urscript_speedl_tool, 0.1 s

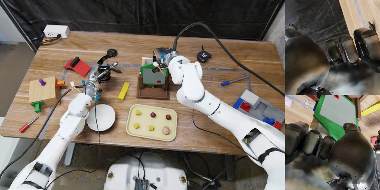R 54 703 575, -37 91 18, -20 11 -97, 27, tips 4 -139 243, 5 -174 242, 13 -139 144, 30 -147 139, 45 -146 122. L -134 742 632, 89 -16 43, -30 49 82, 95, tips -53 107 239, -57 218 239, -17 145 149, 0 151 138, 18 158 128. Camera 900, 0 86 52, 100 0 0

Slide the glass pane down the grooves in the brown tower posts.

speedl(in_tool([-0.008, -0.005, -0.021, 0.04, 0.00, -0.01]), a=5) # right
rq_move(174) # right
set_thumb([0.000, 0.000, 0.000]) # right
set_index([0.000, 0.000, 0.000]) # right
set_middle([0.000, 0.000, 0.000]) # right
set_ring([0.000, 0.000, 0.000]) # right
set_little([0.000, 0.000, 0.000]) # right
speedl(in_tool([0.000, 0.000, 0.000, 0.00, 0.00, 0.00]), a=5) # left
rq_move(3) # left
set_thumb([0.000, 0.000, 0.000]) # left
set_index([0.000, 0.000, 0.000]) # left
set_middle([0.000, 0.000, 0.000]) # left
set_ring([0.000, 0.000, 0.000]) # left
set_little([0.000, 0.000, 0.000]) # left
